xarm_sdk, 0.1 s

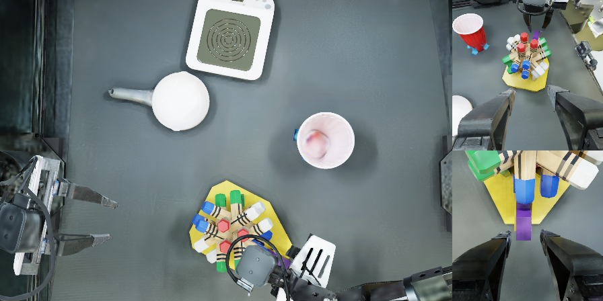R -143 -69 95, 12 22 -97, 90 -44 1, 31. L -52 200 257, -16 -83 -53, -98 19 0, 35. Camera 7 -5 863, 7 6 -100, 0 -100 -6
right.set_servo_cartesian([-142.8, -69.1, 95.0, 179.3, -14.6, 64.3])
right.set_gripper_position(426)
left.set_servo_cartesian([-52.2, 200.0, 257.3, 179.9, -57.9, -100.7])
left.set_gripper_position(475)

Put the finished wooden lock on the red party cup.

right.set_servo_cartesian([-129.9, -64.1, 131.5, 180.8, -18.8, 68.7])
right.set_gripper_position(439)
left.set_servo_cartesian([-52.3, 200.0, 257.5, 179.7, -58.0, -100.5])
left.set_gripper_position(492)
